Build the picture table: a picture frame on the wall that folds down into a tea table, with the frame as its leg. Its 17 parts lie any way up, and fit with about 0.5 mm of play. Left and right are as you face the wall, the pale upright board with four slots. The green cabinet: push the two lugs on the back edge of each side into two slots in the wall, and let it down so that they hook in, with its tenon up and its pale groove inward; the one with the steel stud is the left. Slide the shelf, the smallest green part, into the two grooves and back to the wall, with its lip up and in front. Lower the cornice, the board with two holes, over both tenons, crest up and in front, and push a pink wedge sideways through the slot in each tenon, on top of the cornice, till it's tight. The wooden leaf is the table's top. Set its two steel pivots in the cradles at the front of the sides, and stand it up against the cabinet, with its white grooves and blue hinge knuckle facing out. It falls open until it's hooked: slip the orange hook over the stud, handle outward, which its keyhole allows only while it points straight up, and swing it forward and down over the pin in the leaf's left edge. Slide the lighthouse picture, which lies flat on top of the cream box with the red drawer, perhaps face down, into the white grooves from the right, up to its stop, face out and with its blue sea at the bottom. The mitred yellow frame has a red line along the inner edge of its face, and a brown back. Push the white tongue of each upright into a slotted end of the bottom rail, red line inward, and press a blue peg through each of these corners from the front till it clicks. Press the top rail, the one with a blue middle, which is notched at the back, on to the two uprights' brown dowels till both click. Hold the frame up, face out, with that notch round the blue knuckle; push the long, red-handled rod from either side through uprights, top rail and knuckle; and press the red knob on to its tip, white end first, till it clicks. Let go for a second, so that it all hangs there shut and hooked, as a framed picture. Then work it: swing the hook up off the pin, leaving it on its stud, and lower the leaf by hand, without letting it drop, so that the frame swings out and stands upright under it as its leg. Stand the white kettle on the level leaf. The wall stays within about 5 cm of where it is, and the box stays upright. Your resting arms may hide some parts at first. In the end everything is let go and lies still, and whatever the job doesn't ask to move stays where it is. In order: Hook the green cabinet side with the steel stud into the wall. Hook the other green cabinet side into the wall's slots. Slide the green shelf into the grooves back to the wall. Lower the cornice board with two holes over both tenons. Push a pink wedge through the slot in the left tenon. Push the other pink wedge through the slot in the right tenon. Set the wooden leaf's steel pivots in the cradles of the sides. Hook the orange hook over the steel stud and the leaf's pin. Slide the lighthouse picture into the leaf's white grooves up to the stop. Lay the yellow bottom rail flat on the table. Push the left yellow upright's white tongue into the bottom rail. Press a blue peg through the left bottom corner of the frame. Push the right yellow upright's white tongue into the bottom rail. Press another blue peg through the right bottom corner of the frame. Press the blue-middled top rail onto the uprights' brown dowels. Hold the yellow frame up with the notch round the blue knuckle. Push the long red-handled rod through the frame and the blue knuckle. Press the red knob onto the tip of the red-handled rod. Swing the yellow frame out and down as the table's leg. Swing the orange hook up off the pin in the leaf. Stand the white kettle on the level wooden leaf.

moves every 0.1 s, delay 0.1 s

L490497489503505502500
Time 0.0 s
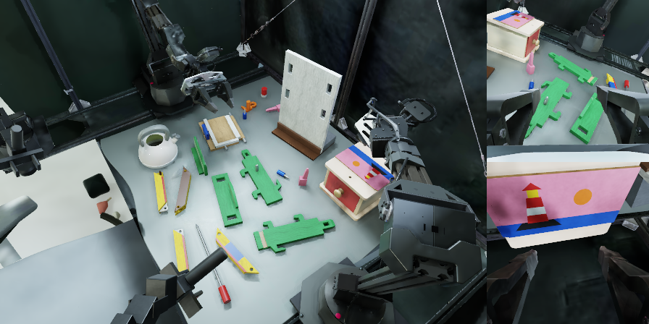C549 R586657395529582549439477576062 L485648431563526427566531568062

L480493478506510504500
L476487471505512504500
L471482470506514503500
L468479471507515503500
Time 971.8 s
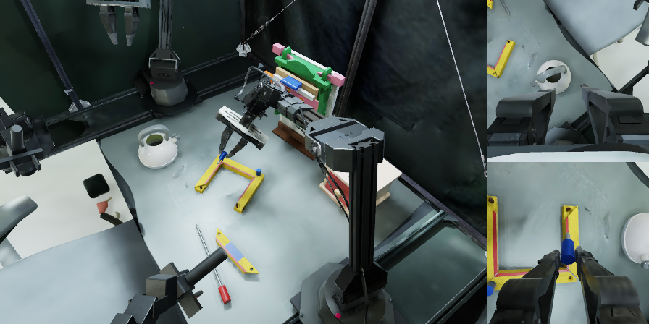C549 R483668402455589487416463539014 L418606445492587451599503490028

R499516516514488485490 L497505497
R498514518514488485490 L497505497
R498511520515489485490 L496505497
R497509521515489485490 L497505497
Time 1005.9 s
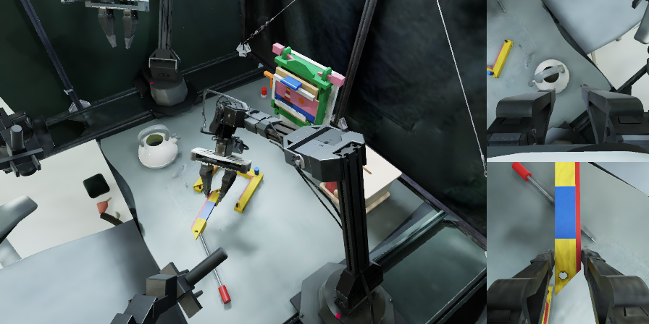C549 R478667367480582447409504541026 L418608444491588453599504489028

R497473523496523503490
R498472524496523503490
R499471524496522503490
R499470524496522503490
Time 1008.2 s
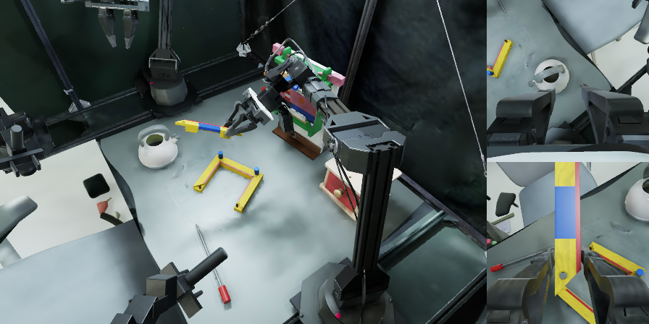C549 R485639397429562467483530594026 L418608444491588453599504489028

R498490500
R498491500
R498491500
R498491500
R498491500
R498490500
R498490500 L505500489501507496500
R498490500 L509499476503515493500
R498492500 L516498466503519491507
R498493500 L520498464503519492507
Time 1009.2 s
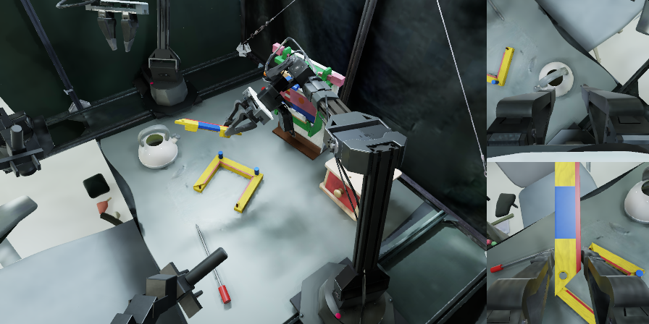C549 R485638397429562467483530594026 L420608438491590457596497473030

R499493500 L522500465503519493507
R499493501 L524500467502519494500
R498494500 L518499477501512497500
R499494500 L520499478500512498500
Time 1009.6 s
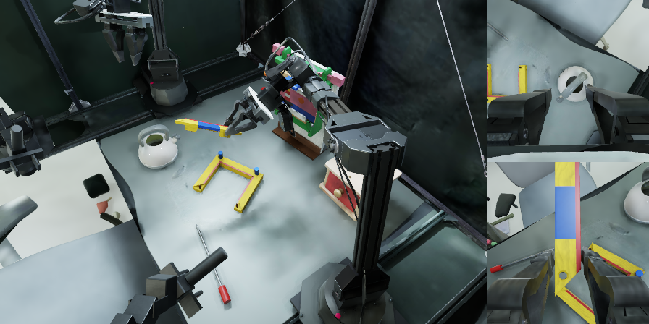C549 R485638397429562467483530594026 L428610426489592463587491452037

R499494500 L522500476500515497500
R498494500 L522501479500513498500
R498494500 L524501480499512498507
R498494500 L527503478498515498507
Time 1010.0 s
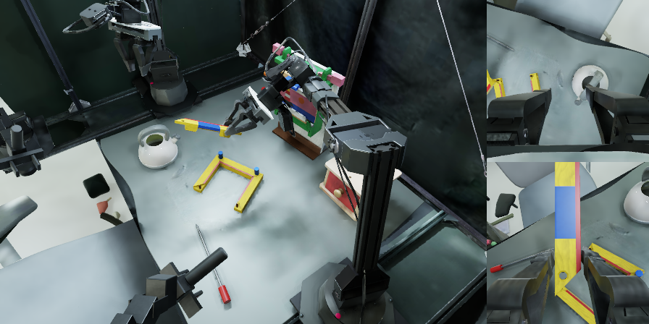C549 R485638397429562467483529594026 L435612418486593466577489437040

R499494500 L526502481498513498500
R498494500 L528503482498513499500
R498494500 L529503481497515499500
R498494500 L529503483497514499500
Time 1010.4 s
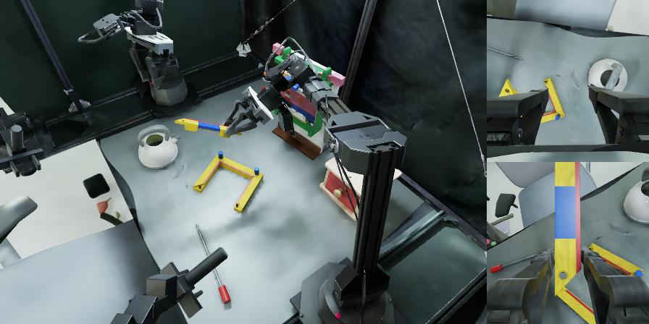C549 R485638397429562467483529594026 L445615410482593469563486423043

R498494500 L532503485496513499505
R499494500 L533505485495514499500
R499494500 L534505486495513499500
R498494500 L535505488495513499500
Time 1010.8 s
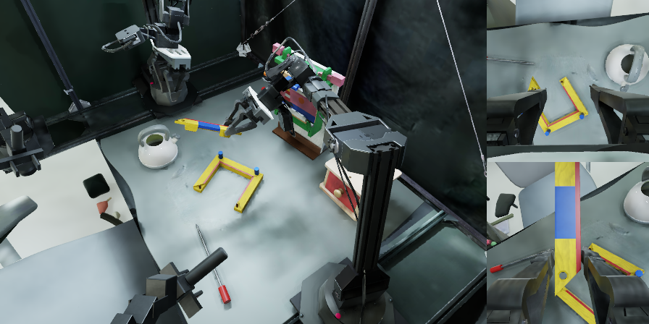C549 R485638397429562467483529594026 L457619404478593469548483414048

R498493501 L535506490494514499500
R499494500 L534504492494513499500
R498494500 L524500495495508499500
R498494500 L519499497496506499500
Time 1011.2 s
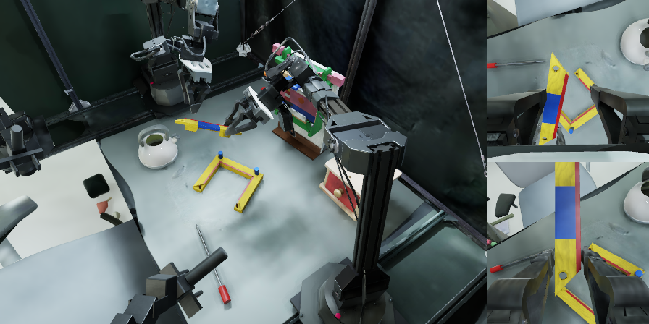C549 R485638397429562467483529594026 L469624401475592469534478408048

R498494500 L516498498495507499500
R498494500 L516497499495507499500
R498494500 L516497501496505500500
R499494500 L512495501496504500500
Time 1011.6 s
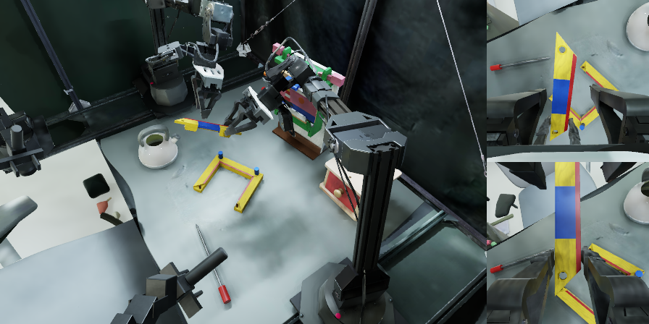C549 R485638397428562468483529594026 L474627400473591468526475407048

R499495500 L510494501496503500500
R499495501 L508494500497503499500
R499495500 L507494501497503499500
R499495500 L507493501497503499500
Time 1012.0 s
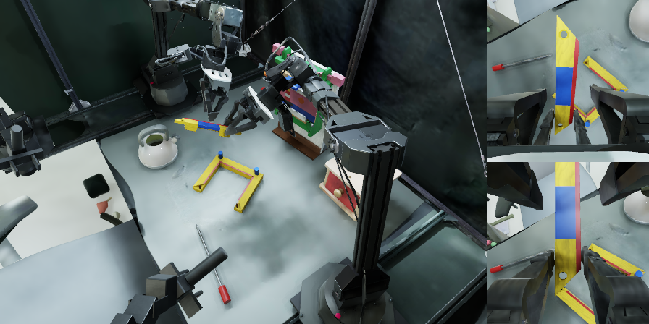C549 R485638397428562468483529594026 L477628399472590468522474406048

R499495500 L507493501497503499500
R499495500 L505492502497502500500
R499495500 L502491502
R499496500 L500491503
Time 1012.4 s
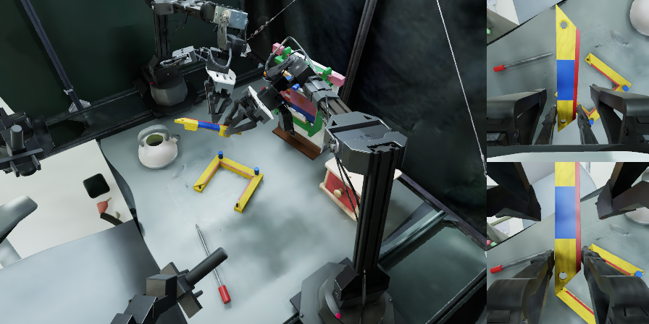C549 R485637397428562468483529594026 L479629399471590468520473406048

R499497501 L500491503
L499490503
L499490503
L500491503
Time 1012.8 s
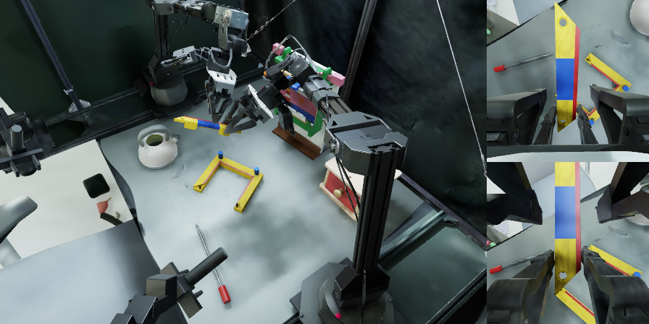C549 R485637397428562468483528594026 L479629399470590468520473406048

L499490503
L500490502
L500491502
L500491502
L499491502
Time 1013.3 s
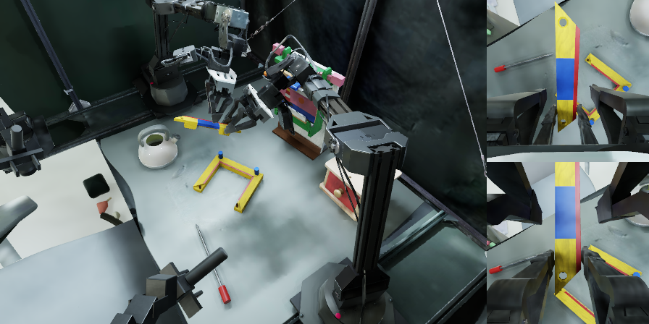C549 R485637397428562468483528594026 L479628399471590467520472406048

L499492502
L500491502
L500491502
L500491503
L500492502
L499492502
L496482501500500500500
L493473501502501501500
L493477500
L494487500
L495492499
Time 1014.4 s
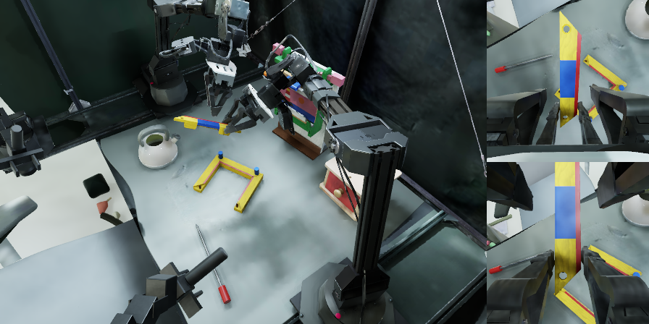C549 R485637397428562468483528594026 L479623399470590470519475405048

L495493499
L497497500
L497500500
L497503500498500500500
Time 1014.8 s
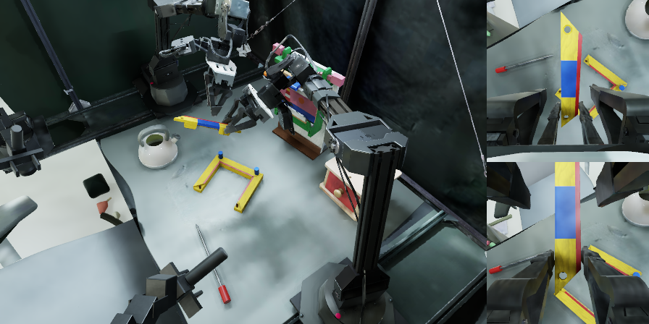C549 R485637397428562468483528594026 L479623399470590470520475405048

L498504501
L497501502
L497496503
L497492504
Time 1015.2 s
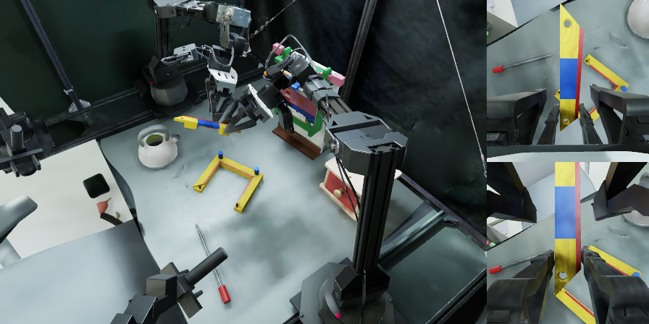C549 R485637397428562468482528594026 L480628398469590470520475405048

L496491504
L497490504
L497490504
L497489503
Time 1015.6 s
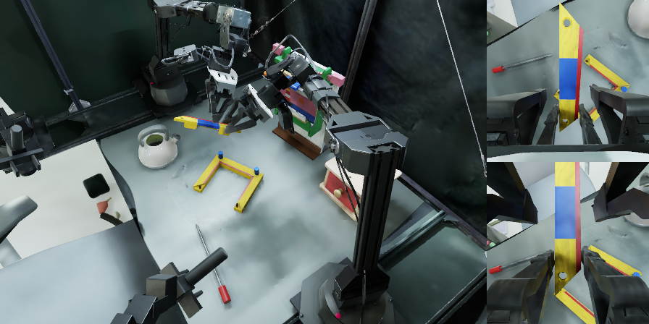C549 R485637397428562468482528594026 L479628398469590470520475405048

L497490504
L497489504
L497489504
L497490504
L497490504
L497490503
L497490504
L497490504
L497490504
L497490504
L497490503
L497489503
L495484505497500498500
L494479508496500498500
L494480507496500498500
L495486506
L496490504
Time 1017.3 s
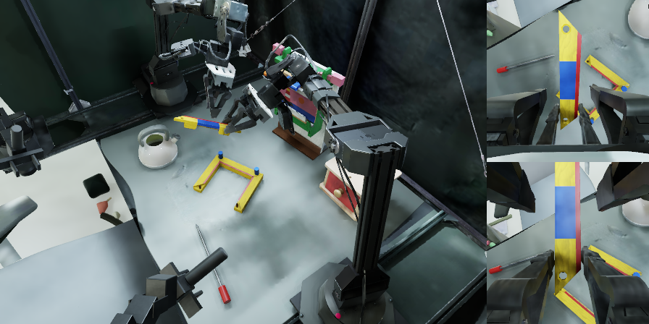C549 R485637397428562468482528594026 L479625399470590468520473406048

L496491504
L498493503
L499495502500500500500
L498495502
L498495502
L500495502
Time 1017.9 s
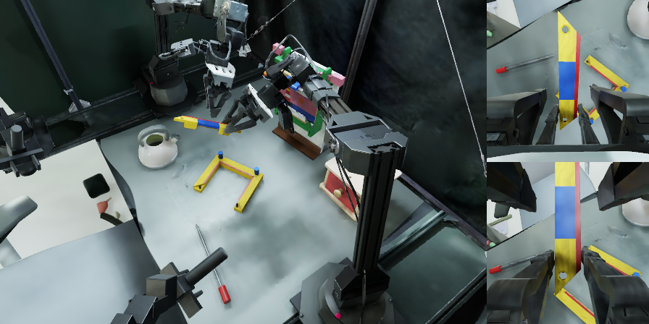C549 R485637397428562468482528594026 L478625399470590468520473406048

L499495501
L499495501
L499495501
L499495502
L499495501
L499495501
L499494501
L499495501
L499495501
L499495501
L499495501
L498500500
L496505498
L494508497
L493507497
L492505498
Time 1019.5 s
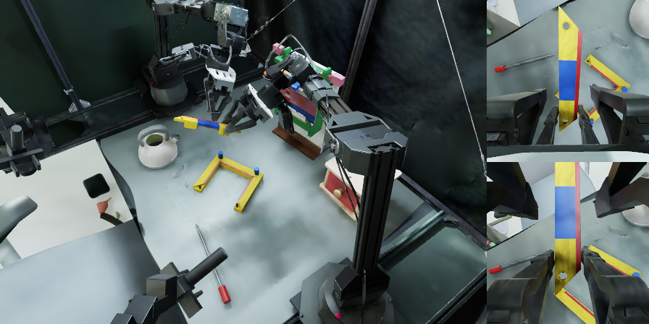C549 R485636397428562468482528594026 L479628398470590468521473406048

L492503498
L493502499
L492501499
L492500499
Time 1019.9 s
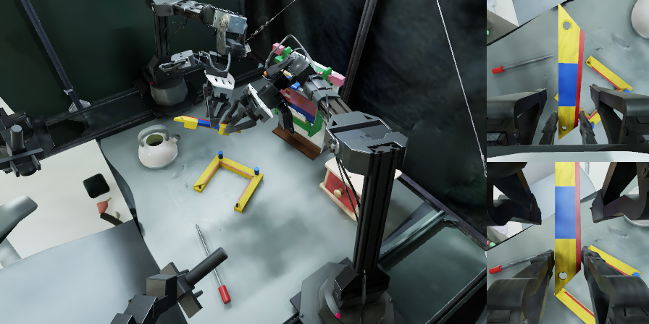C549 R485636397428562468482528594026 L478631397470590468521474406048

L493497500
L494495501
L495492502
L495492502
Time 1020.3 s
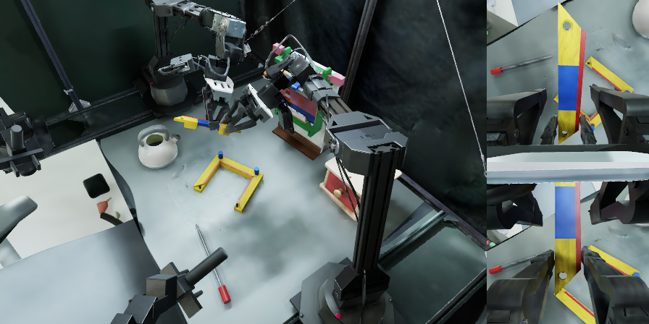C549 R485636397428562468482528594026 L477632397470590468521474406048

L495494501
L496496502
L496496502
L496495501
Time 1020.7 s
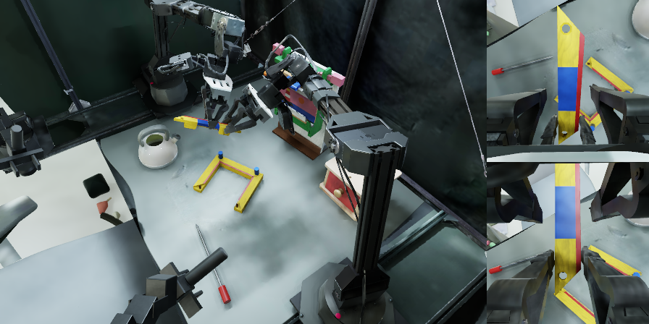C549 R485636397428562468482528594026 L477632397470590468520473406048

L497496501
L497496501
L496496501
L497496501
L497495501
L497496501
L497495500
L496496501
L496496501
L495497501
L494499501498501499500
L495498501
L496497501
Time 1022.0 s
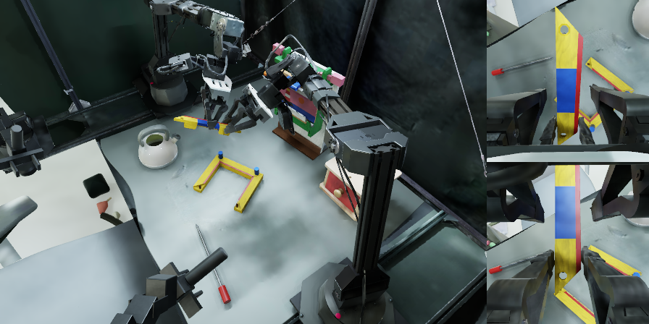C549 R485636397428562468482528594026 L476632397471590467520472406048

L496497500
L497496501
L498495500
L500495501
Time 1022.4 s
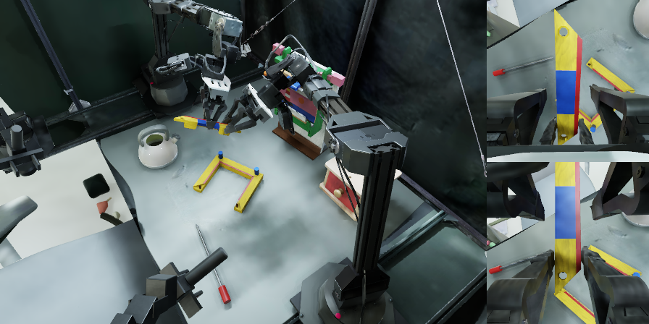C549 R485636397428562468482528594026 L476632397471590467520472406048

L500494501
L500494501
L500495500
L500494500
L502495500
L501495499
L501495500
L501496500
L500496500
L501495500
L500495500
L500495500
L501495500
L501495500
L501495500
L500496500
L500495500
L501495500
L500495500
L501496500
L500495500
L501495500
L501496500
L500495500
L501496500
L501495500
L502496499500499500500
L503496497
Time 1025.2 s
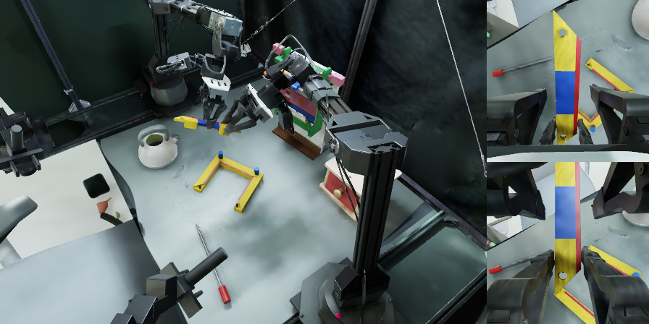C549 R485636397428562468482528594026 L476631397471590467519472406048

L502498497
L503500498
L502501499
L502500498
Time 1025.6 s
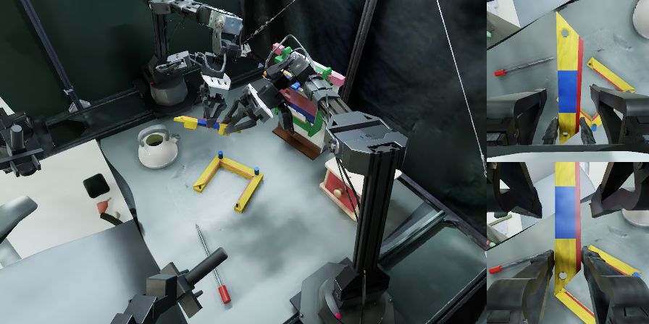C549 R485636397428562468482528594026 L476631397471590467519472406048

L501500499
L500500500
hold
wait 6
L501501500
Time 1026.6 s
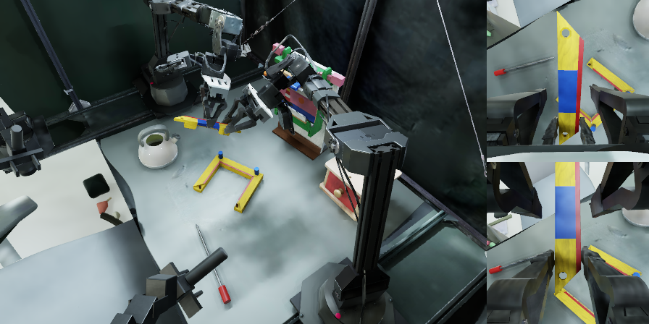C549 R485636397428562468482528594026 L476631397471590467520472406048

L501503499
L501503499
L500503500
L500503500
L500502500
L501502500
L500503500
L500503501
L500503500
L501503500
L500503500
L501502500
L501503501
hold
L500503500
L500502500
L501503501
L501503500
L501503501
L501503500
L500503500
L500503500
L500502500
L500502500
L500502500
L500503500
L501503500
L500502500
L500502500
L500502500
L500502501
L501503501
L500502500
L501502501
hold
L501502501
L500502500
L500503500
hold
L501502500
hold
hold
L501503500
L501505500501501501500
L501504500
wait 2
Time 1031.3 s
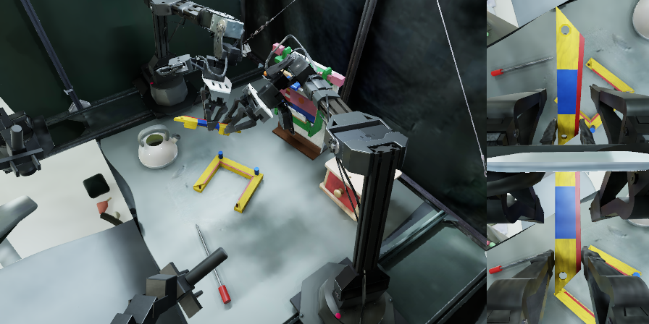C549 R485636397428562468482528594026 L476633396470590468520474406048

hold
L500496500
L500494500498500499500
L500495500
L500496500
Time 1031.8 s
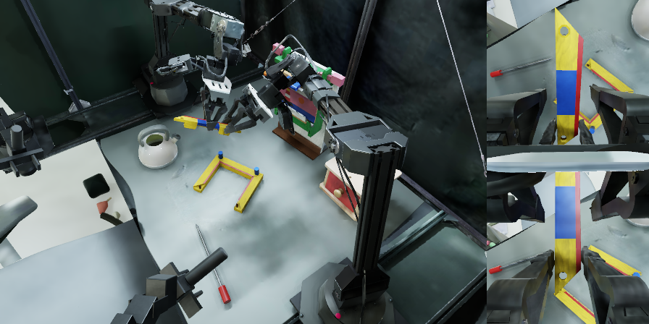C549 R485636397428562468482528594026 L476633396470590468520473406048

L500495501
L500496501
L500496501
L500496501
L500496501
L500496501
L500495501
L500495501
L500497501
L500497501
L500497501
L500497501
L500497501
L500497501
L500497502
L500497502
L500496501
L500496501
L500497501
L500498502
L500497501
L500497501
L499497501
L500496501
L500497501
L500497501
L500497501
L500497501
L500497502
L500497502
L500497501500499500460
L500498502500499500460
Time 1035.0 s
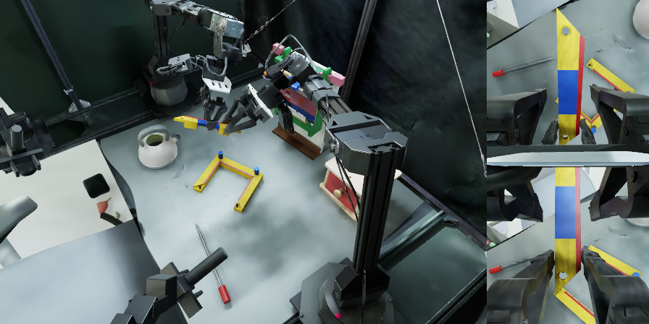C549 R485636397428562468482528594026 L476632396470590468520473406035

L500497502500499500466
L500497501500499500475
L500497501500499500475
L500497501500500500475
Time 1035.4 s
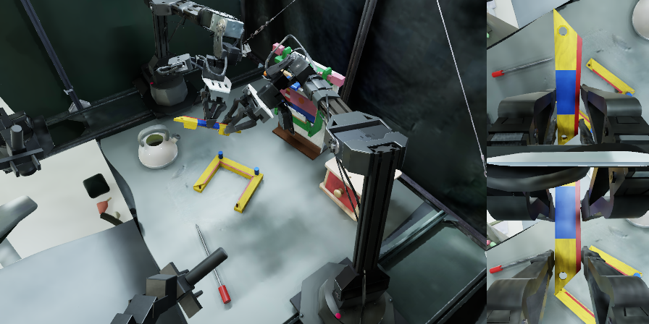C549 R485636397428562468482528594026 L476632396469590468519473406025

L500497501
L501497500
L501497500
L501496500
L500497499
L501497500
L501496500
L501497500
L500497499
L500497499
L501497500
L501497500
L501496500
L501497500
L501496500
L501497500
L501497499
L501497500
R500500500500500500523 L501497500
R500500500500500500523 L500497499
R500501500500500500518 L501496500
L501498500
L501498500
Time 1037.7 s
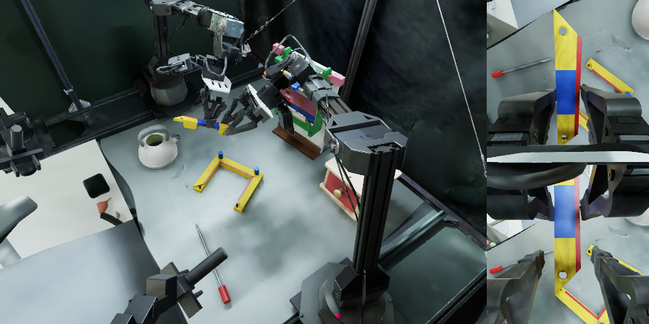C549 R485637397428562468483528594047 L476632396469590468519473406025

L501496500
L501498500
L501498500
L501498500
L501498500
L501498500
L501498500
L501498500
R507495503
R514490507
R520487510500501500500
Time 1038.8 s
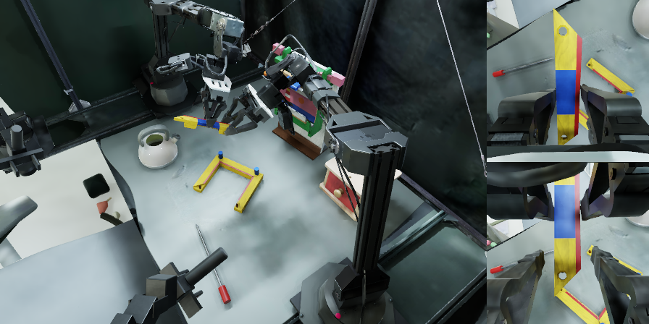C549 R486635397428562467481528594047 L476632396470590468519473406025

R523486513
R523486513500503499500
R521486512
R514491508
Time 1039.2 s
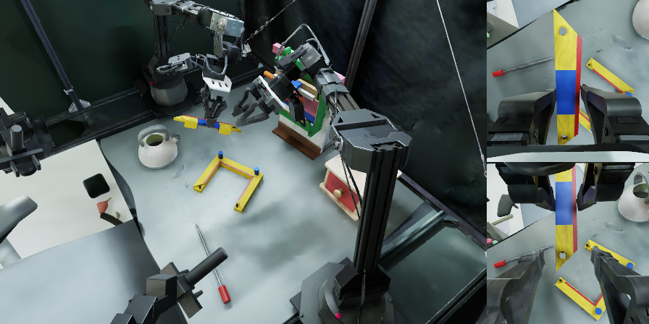C549 R493631400428562469483528595047 L476632396470590468520473406025

R508496504
R500498501
R496499499500499500500
R494499498
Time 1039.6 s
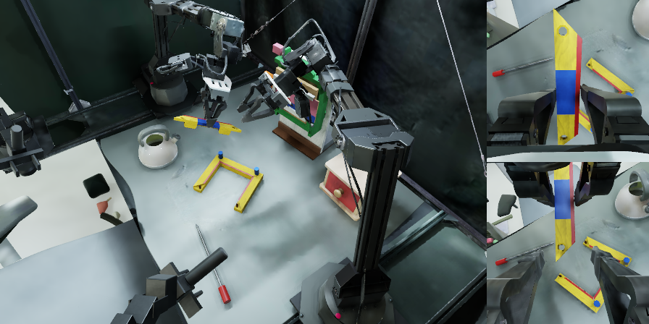C549 R495630401427562469484528595047 L476632396470590468520473406025

R492499496500498500500
R493498497
R495499498
R498499500
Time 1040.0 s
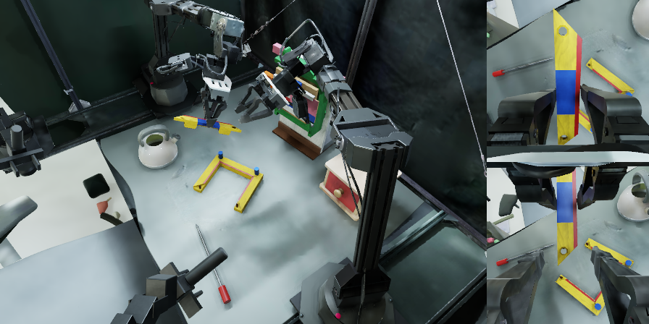C549 R494630400428562468483528594047 L476632396470590468520473406025

R498499500
R498499500
R498499500
R498499500
hold
R498499500
hold
R498499500
R498499500
R498498500
hold
R508496500503501497500
R518493499506503495500
R526489498508505493500
R531487498509506493500
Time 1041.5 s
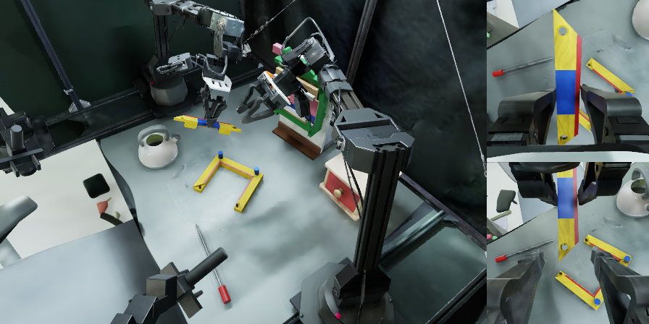C549 R497629400430566472486525596047 L476632396470590468520473406026

R537487497510507491500
R541487495511508490500
R541487495511508490500
R541488492510507490500
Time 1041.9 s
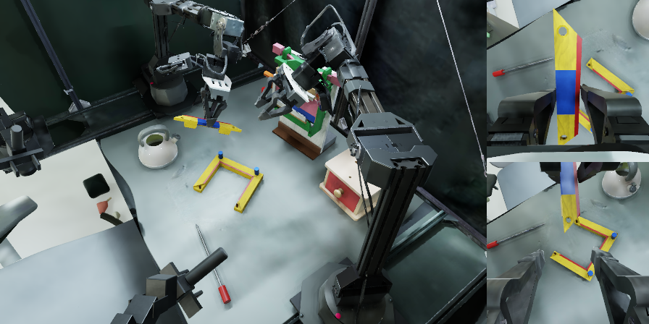C549 R509624399436576487496514599047 L476632396470590468520473406026

R542490491510508489500
R540491491509508489500
R541492489509508488500
R542492488509508488500
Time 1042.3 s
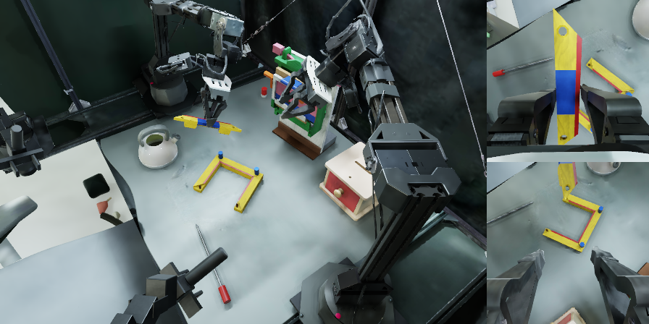C549 R523620396445584501505502600047 L476632396470590468520473406026

R540493487509508488500
R541494486508508488500
R541494485508508487500
R540495484507508488500
